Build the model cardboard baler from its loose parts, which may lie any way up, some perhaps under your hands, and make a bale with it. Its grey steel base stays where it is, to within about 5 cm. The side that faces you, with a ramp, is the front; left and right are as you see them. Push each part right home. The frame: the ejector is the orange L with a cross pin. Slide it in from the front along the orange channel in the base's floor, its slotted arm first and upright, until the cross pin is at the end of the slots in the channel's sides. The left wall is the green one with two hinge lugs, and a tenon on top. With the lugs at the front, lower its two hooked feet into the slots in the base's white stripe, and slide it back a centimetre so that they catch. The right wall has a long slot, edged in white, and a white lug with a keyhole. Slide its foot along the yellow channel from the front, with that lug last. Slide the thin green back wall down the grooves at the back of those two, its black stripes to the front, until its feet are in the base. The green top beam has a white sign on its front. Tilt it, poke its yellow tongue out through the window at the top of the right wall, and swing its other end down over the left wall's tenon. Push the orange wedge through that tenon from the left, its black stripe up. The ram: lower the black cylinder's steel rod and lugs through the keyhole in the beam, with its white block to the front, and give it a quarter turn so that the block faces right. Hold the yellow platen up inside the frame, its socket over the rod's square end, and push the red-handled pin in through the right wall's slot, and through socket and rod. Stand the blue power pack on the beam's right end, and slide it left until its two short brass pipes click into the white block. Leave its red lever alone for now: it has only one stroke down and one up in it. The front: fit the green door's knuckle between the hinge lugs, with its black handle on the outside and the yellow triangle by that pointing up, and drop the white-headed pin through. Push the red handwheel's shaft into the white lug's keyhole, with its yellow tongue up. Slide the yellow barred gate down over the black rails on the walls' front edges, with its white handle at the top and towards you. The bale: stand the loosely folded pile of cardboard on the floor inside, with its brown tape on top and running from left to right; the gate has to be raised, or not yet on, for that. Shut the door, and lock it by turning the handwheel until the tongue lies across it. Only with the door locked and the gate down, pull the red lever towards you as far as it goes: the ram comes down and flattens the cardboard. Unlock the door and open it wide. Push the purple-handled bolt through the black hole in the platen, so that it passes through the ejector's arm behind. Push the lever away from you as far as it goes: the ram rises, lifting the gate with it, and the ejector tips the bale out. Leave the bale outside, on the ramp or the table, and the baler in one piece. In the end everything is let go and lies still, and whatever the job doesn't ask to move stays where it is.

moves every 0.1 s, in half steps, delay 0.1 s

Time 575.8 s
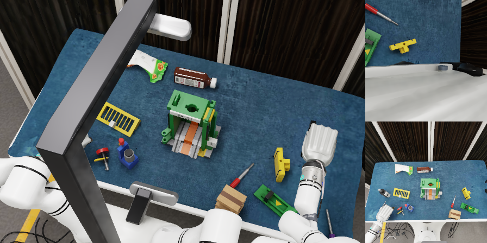C560 R592807410485584552527453584038e582748304 L415860432499597523579486560016e355772375

L544476548484474472490
L544474548484474472490
L544474546482476472490
L546474544482476472490
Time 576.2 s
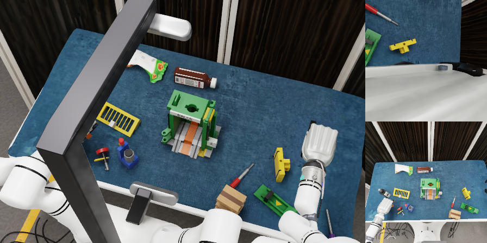C560 R592807410485584552527453584038e582748304 L422856442514598513563481575016e357774378

L544472540482476472490
L545472536483476470490
L541472534483478470490
L541472532483478470490
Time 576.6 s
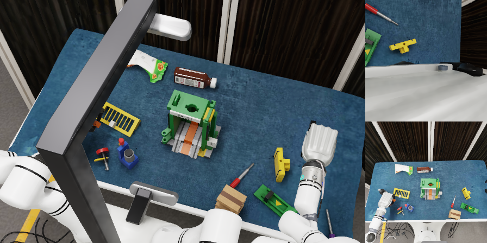C560 R592807410485584552527453584038e582748304 L429851449531595504545482588016e359776382

L539470530482478472490
L540468528480478472490
L536468525480478472490
L534466523480478472490
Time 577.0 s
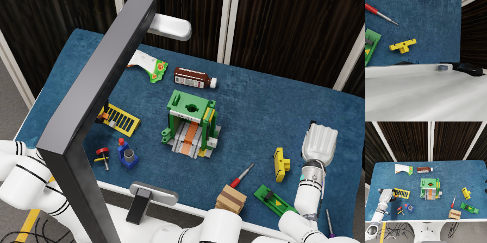C560 R592807410485584552527453584038e582748304 L436847454548587498526488596016e362776388

L532468519480478474490
L533468517480480474490
L531468515478480474490
L529468515478480474490
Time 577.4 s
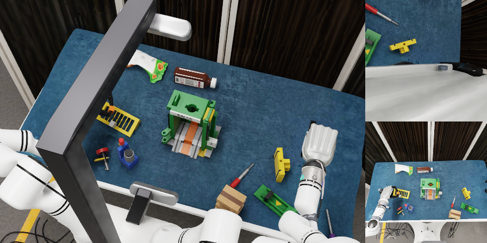C560 R592807410485584552527453584038e582748304 L442842458564576494509500600016e365773394

L529468515478480474490
L527468513478480474490
L525468510476480476490
L525470508476482476490
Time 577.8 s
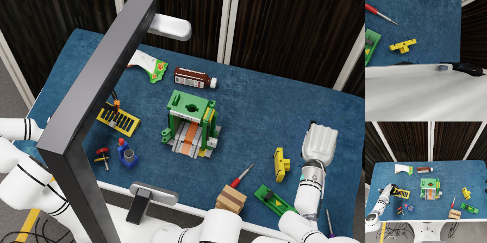C560 R592807410485584552527453584038e582748304 L447837459578562493496517598016e368769398

L525470510476482476490
L523472510476480476490
L525472508476480476490
L525474508476482478490
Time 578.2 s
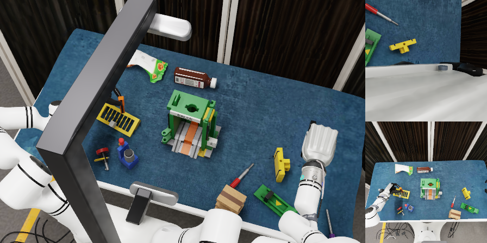C560 R592807410485584552527453584038e582748304 L451833460588547494486537592016e370764402

L525474510474482478490
L525474510474480478490
L525474510474480478490
L523476508474482478490
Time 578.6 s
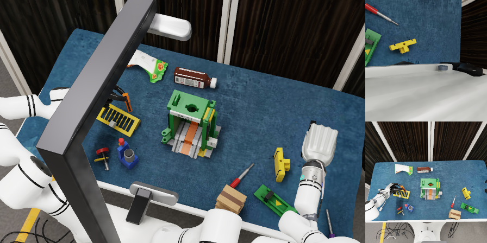C560 R592807410485584552527453584038e582748304 L455829461595532500481556580016e372760405

L523478510474480478490
L525478510474480480490
L525480510474480480490
L523480512472480479490
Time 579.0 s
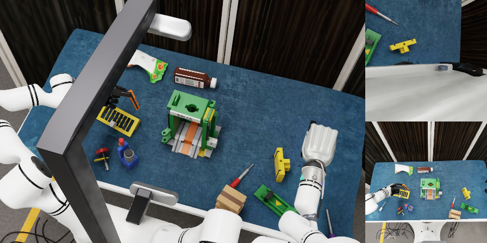C560 R592807410485584552527453584039e582748304 L460826462598519508480574564016e375758407

L523484510472480479490
L525484510472480479490
L525488508472480481490
L525488508472478481490
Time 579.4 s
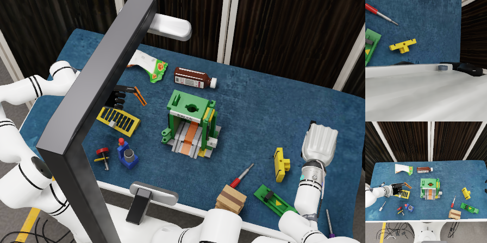C560 R592807410485584552527453584039e582748304 L463824464598509520483588545016e378758409

L528488507472478481490
L525490508470478481490
L526492506471478483490
L526492504471478483490
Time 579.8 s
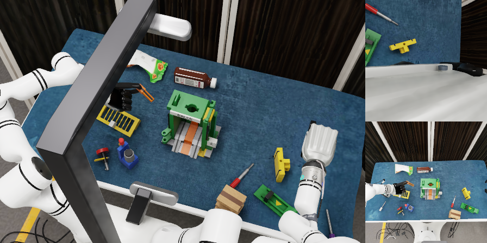C560 R592807410485584552527453584039e582748304 L468823466594503534489597523016e381761411

L526494500475482484490
L524496502477482486490
L522498498483486488490
L522496498487490491490
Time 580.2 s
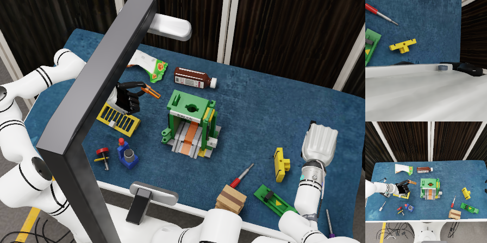C560 R592807410485584552527453584039e582748304 L472823466589501546497600504016e384763413

L514496499493494493490
L514496499
L514498497
L518498496
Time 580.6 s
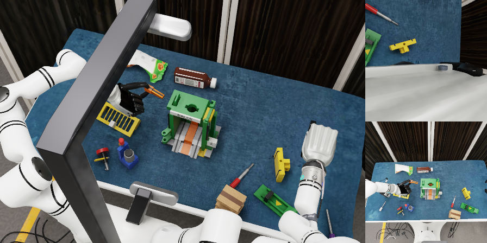C560 R592807410485584552527453584039e582748304 L474823465587500550500600499016e386764413

L518498496
L512498497
L506498499
hold
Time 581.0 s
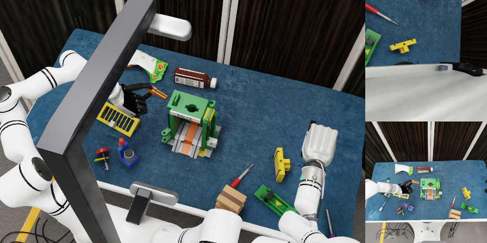C560 R592807410485584552527453584039e582748304 L476823464587500550501600499016e387765414

L504498502
L504498502
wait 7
L506500499
L511500495502498502490
L511500495
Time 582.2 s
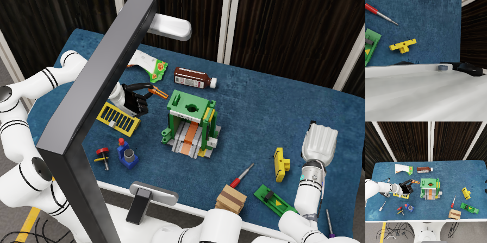C560 R592807410485584552527453584039e582748304 L477823465586500550501600500016e387765414

L511500493
L510500497
L511500495
L511500495500498500490
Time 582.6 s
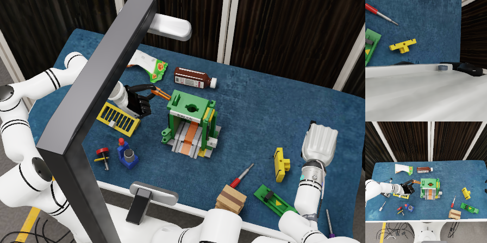C560 R592807410485584552527453584039e582748304 L479823464586500551500600500016e388764414

L512502495
L512500495
L508500497
L504500498
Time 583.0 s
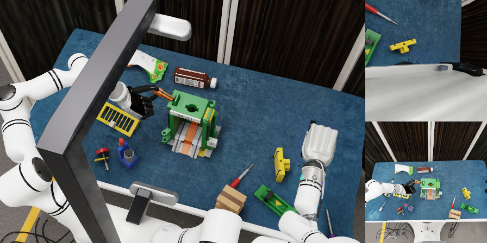C560 R592807410485584552527453584039e582748304 L482823463586500552500600500016e389764415

L506500497
L506500497
L506500497
L506500497
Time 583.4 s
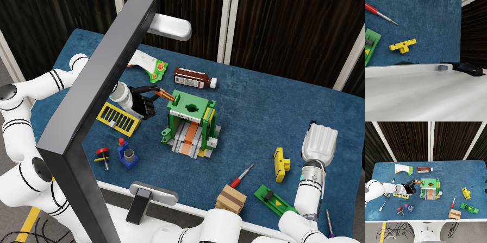C560 R592807410485584552527453584039e582748304 L483823463586500552500600500016e390764415

L506500497
L506500497
L506500497
L504500496
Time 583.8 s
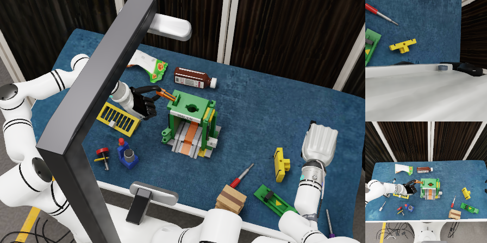C560 R592807410485584552527453584039e582748304 L483823462586500552500600501016e390764415

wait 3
L502500498
L504500500
L504500502
L502500502
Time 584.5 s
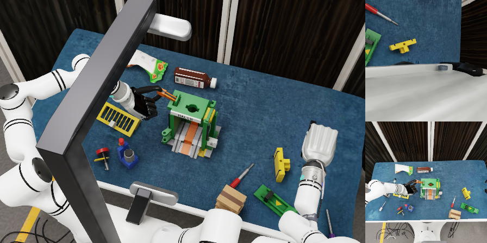C560 R592807410485584552527453584039e582748304 L484823462586500551500600501016e391764416

L502502504
L500500500
hold
hold
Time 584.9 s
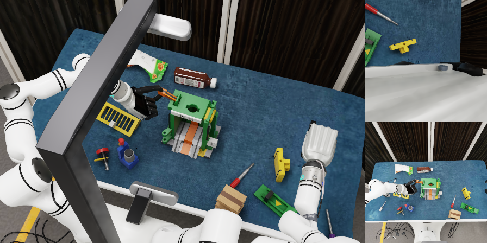C560 R592807410485584552527453584039e582748304 L485823462586500551500600500016e391764416

L498498500
L496496500
L496496502
L498498502
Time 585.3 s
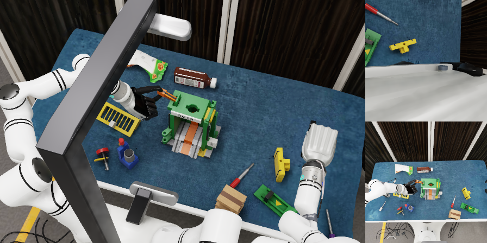C560 R592807410485584552527453584039e582748304 L484823462586500551500600500016e391764416

hold
L498496500500496500490
L498496496500490500490
L499496494502488498490
L499498494502490498490
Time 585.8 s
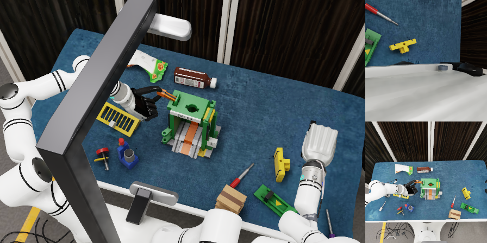C560 R592807410485584552527453584039e582748304 L484823462583501556499600500016e390764415

L498498496502490500490
L500498496500488500490
L501498494502490500490
L499496494502490500490
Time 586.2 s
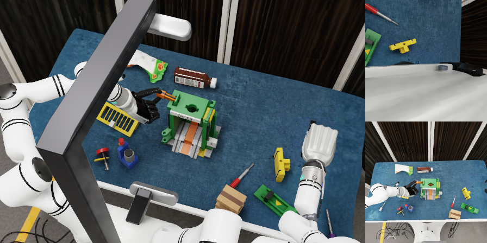C560 R592807410485584552527453584039e582748304 L484823460578500563500600500016e389763415

L500496496502494500490
L504498498
L506498501
L508498499
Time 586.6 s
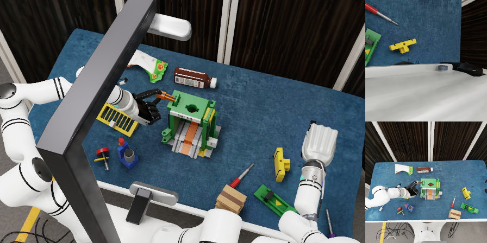C560 R592807410485584552527453584039e582748304 L484823460576500565499600500016e389763415

L506498499
L504496500
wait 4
L502500498500498500490
L504502496500494500490
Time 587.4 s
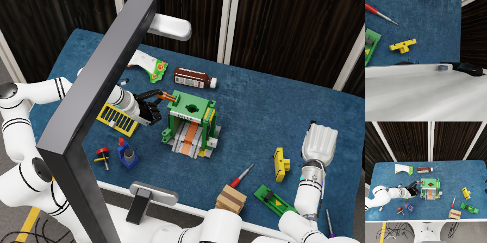C560 R592807410485584552527453584039e582748304 L485823459575500566499600500016e390763415

L506502497
L508502497
L508502497
L508500497
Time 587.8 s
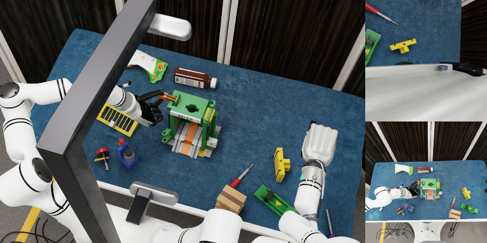C560 R592807410485584552527453584039e582748304 L486823459574500567499600500016e391763416

L506500497
L506500497
L508500497
L508500497
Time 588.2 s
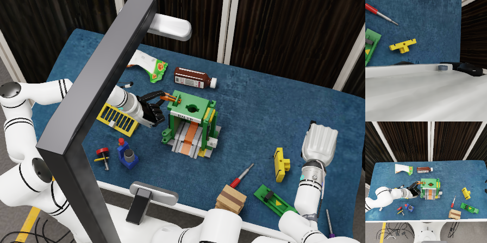C560 R592807410485584552527453584039e582748304 L487823458574500568499600500016e392763416

L508500497
L508500497
L510500497
L500500500
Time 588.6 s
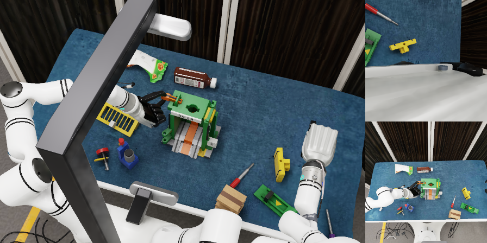C560 R592807410485584552527453584039e582748304 L487823458573501568499600500016e393763416

L500500500500500500490
hold
hold
hold
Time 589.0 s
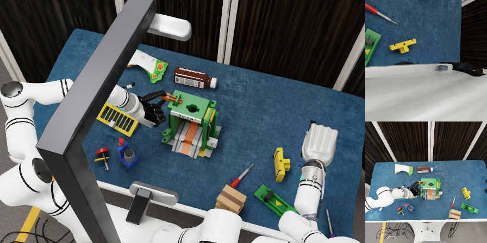C560 R592807410485584552527453584039e582748304 L487824458573501568499600500016e393763416

hold
L502500498
L504500498
L504500496
L506500497
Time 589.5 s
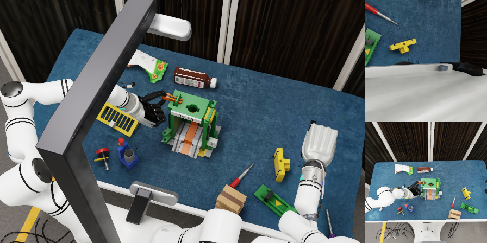C560 R592807410485584552527453584039e582748304 L488823458573501568499600500016e393763417

L500500500
hold
L498500500
hold
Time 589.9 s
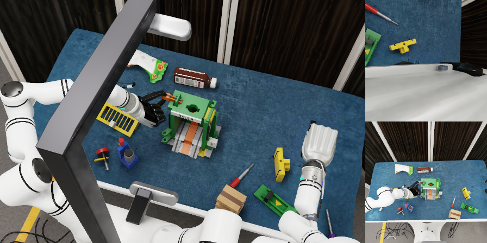C560 R592807410485584552527453584039e582748304 L488823458573501568498600501016e393763417

hold
hold
L500500500500498500516
L500498500500498500516
L500498500500500500513
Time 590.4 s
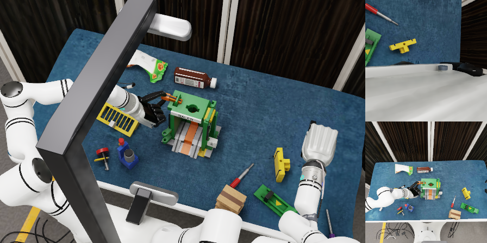C560 R592807410485584552527453584039e582748304 L488823458573501568499600500019e393763416

L498500502500500500505
L498500504
L495500506
L495500506
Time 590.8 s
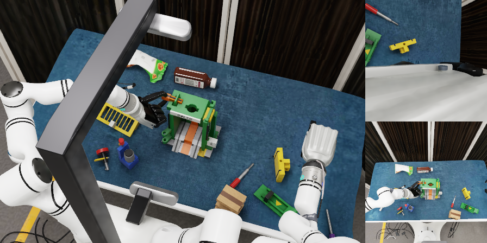C560 R592807410485584552527453584039e582748304 L488823457574501568499600500022e393763416

L486500497
L477500488
L464502475
L455500468
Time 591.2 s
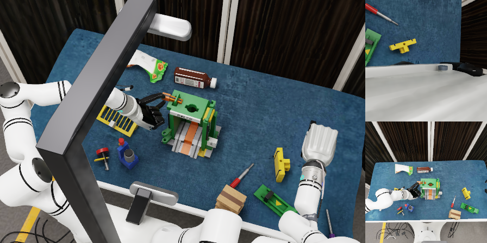C560 R592807410485584552527453584039e582748304 L486823455574500568499600500023e390763415

L457502482502512504475
L464504501503526506474
L469504531502528504493
L474506544499530506500
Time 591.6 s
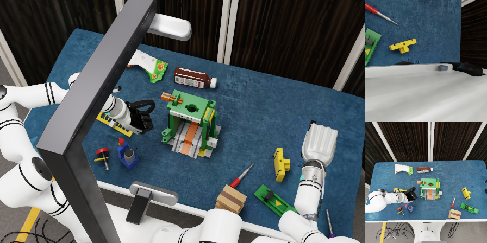C560 R592807410485584552527453584039e582748304 L480823451583501555497600503000e384761413

L481506552499528506500
L492506547499530506500
L495506530498516504500
L500504522496512502500
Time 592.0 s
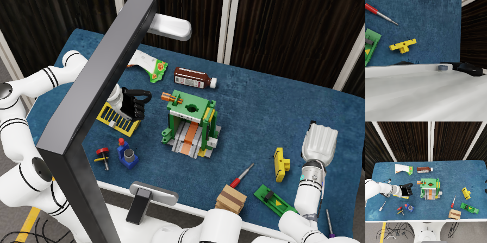C560 R592807410485584552527453584039e582748304 L477824459594503535494600506000e388762415

L507506515498522504500
L513504515498514504500
L516504501498508502500
L514504495
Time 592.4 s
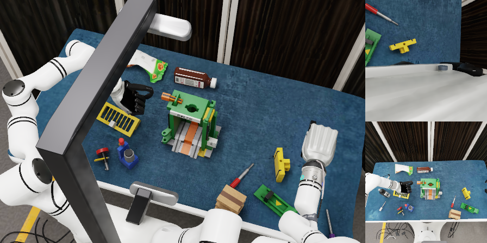C560 R592807410485584552527453584039e582748304 L479825462597505523493600506000e395762417

L510504497
L511502495
L511504495
L511504495
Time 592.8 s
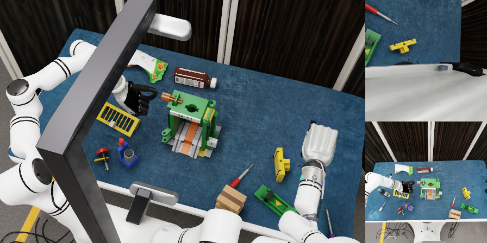C560 R592807410485584552527453584039e582748304 L482824461597505522494600506000e398762418

L504504498
L498504500
L496506500
L496506502
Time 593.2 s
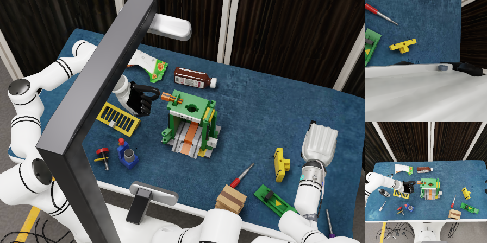C560 R592807410485584552527453584039e582748304 L484824461597505522494600506000e398762418

L496506502
L496506502
L496504500
L496504502
L496504502
L496504500
L496504500
L496502500
L496502500
L496504500
L496504500
L496504502
L496504502
L496502500
L496502500
L496502500
L496502502
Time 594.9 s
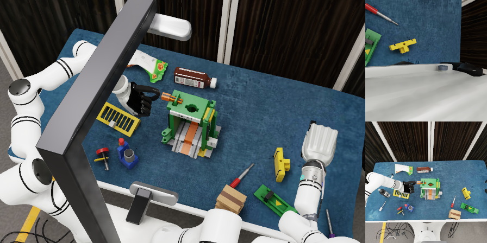C560 R592807410485584552527453584039e582748304 L484825461597505522494600506000e399763418

L496502502
L496504502
L496502500
L496502500
L498504498500502502500
L502504498
L504504498
L502506496
L502506496
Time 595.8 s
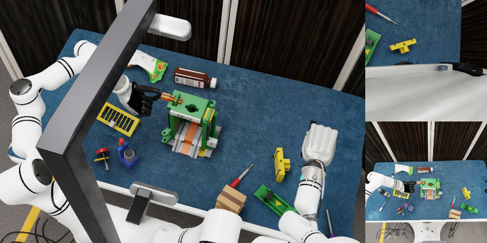C560 R592807410485584552527453584040e582748304 L484825460598505521493600506000e399763418

L504504496500500502500
L504504496
L504504496
L504504496
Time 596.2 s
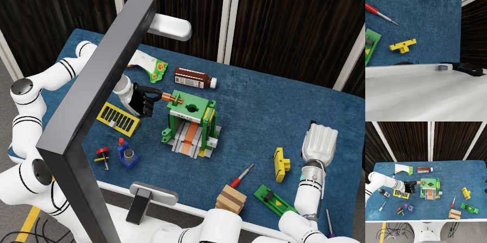C560 R592807410485584552527453584040e582748304 L485825460598506521493600506000e400763419

L506502497
L506502497
L507502495
L507502495
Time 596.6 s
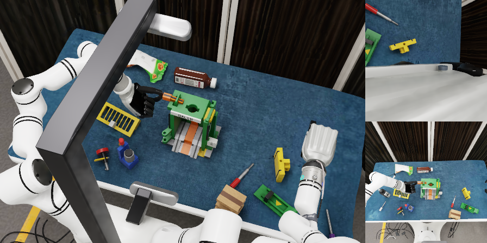C560 R592807410485584552527453584040e582748304 L486825460597506522492599507000e401762419

L500500500
hold
hold
hold
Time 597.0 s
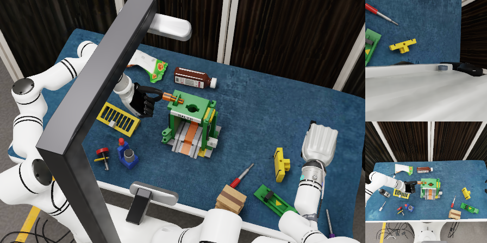C560 R592807410485584552527453584040e582748304 L486825460598506521492599507000e401762419

hold
L475500508
L448500517
L437508512504498518540
L442516501511498535540
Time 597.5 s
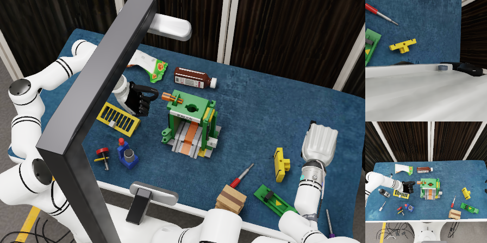C560 R592807410485584552527453584040e582748304 L481825461597508521491599507005e398762418

L448520479517504538540
L438526472519504536540
L452522479514504523534
L452518479512504521518
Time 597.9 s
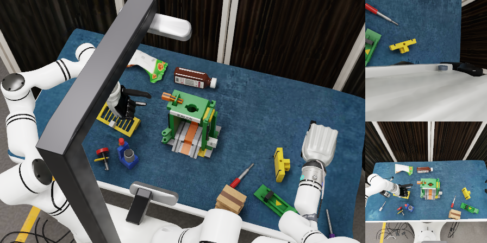C560 R592807410485584552527453584040e582748304 L471829458594527522469594516061e395755418

L440518478516500524506
L438518476516502524500
L436516478514504525500
L430514479514504527500
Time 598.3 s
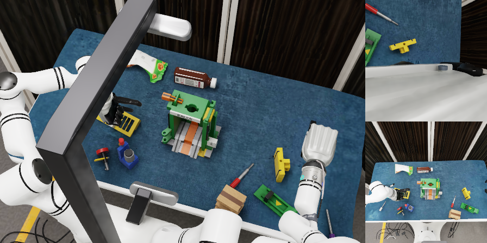C560 R592807410485584552527453584040e582748304 L461833453589538525456586525069e391752416

L431512482514502525500
L429510485514502525500
L425506487511504529500
L426506491512504527500
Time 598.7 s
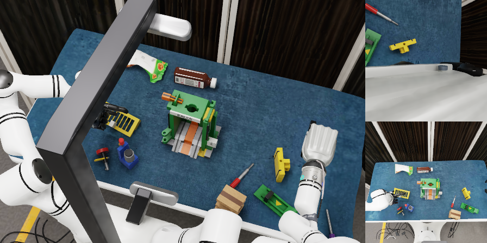C560 R592807410485584552527453584040e582748304 L448835449582551527442575533069e389748415

L430502496512504527500
L426500497511504529500
L430500500512504525500
L432500502512506525500e492500497
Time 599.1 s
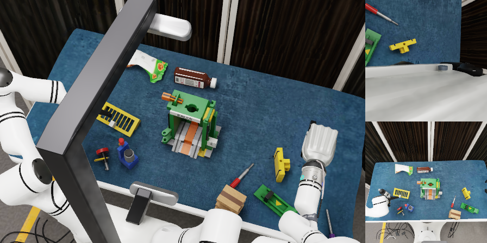C560 R592807410485584552527453584040e582748304 L434835448572563530431560540069e389745415

L425500505511506529500
L431502506510504525500
L433504508512504525500
L428506513514506527500
